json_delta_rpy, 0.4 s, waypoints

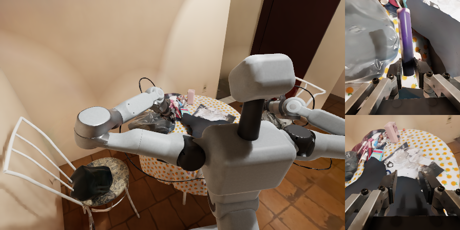R 418 -225 212, 79 34 -51, 22 -93 -28, 37. L 431 210 140, 38 -37 -85, -23 -93 30, 18. Camera -443 329 821, 80 -11 -59, -13 -99 -1

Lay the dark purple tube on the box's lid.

{"right": {"position": {"x": 48.4, "y": 97.1, "z": -22.5}, "rotation": {"roll": 3.7, "pitch": 8.8, "yaw": -1.4}, "grip": 0.36}, "left": {"position": {"x": -118.3, "y": 31.9, "z": -8.3}, "rotation": {"roll": -0.3, "pitch": 4.6, "yaw": 1.9}, "grip": 0.00}}
